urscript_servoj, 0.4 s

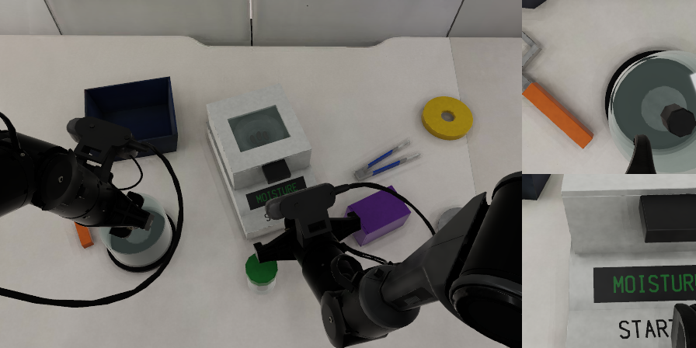R joints 55 119 -35 44 -52 -11, 300 -30 72, 79 30 -54, 34 -94 -1, 0. L joints -19 86 -40 0 32 1, 269 203 124, 25 -8 -97, -34 -94 -1, 49. Camera 3 7 713, 49 1 -87, 1 -100 0
servoj([0.9545, 2.0716, -0.6047, 0.7642, -0.9085, -0.1873]) # right
rq_move(255) # right
servoj([-0.3393, 1.4989, -0.6968, -0.0018, 0.5513, 0.0132]) # left
rq_move(130) # left

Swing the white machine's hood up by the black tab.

servoj([0.9489, 2.0772, -0.6019, 0.7473, -0.9330, -0.1832]) # right
rq_move(133) # left
